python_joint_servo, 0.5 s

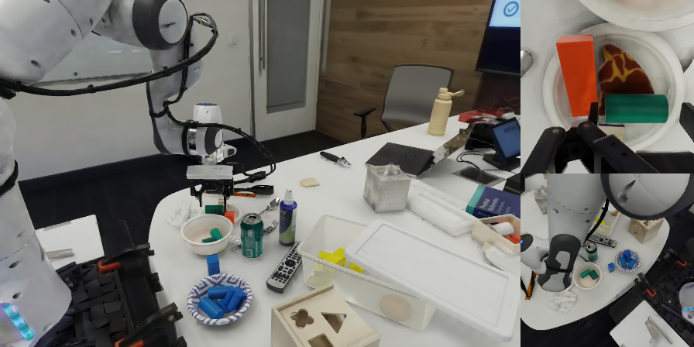R joints 25 57 11 -101 -21 155 -10, 489 375 50, -2 -2 -100, -86 50 0, 78. Camera 142 -521 628, 46 77 -44, 86 -51 -1
arm.servo_j([0.438, 0.992, 0.195, -1.762, -0.372, 2.701, -0.174])
arm.gripper.move(0.078)

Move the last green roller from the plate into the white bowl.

arm.servo_j([0.462, 1.023, 0.172, -1.737, -0.379, 2.731, -0.156])
